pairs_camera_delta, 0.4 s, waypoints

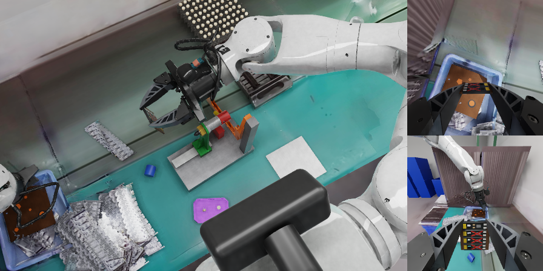R -105 -45 847, -84 53 12, -48 -82 31, 42. L -446 133 999, -16 15 98, 72 -66 22, 56. Camera 1071, 0 -36 -93

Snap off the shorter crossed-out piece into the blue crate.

R: position x=+0 y=+0 z=+0 grip=-12 | L: position x=-32 y=+39 z=+33 rotation rx=+0.7 ry=-4.8 rz=-3.3 grip=+14
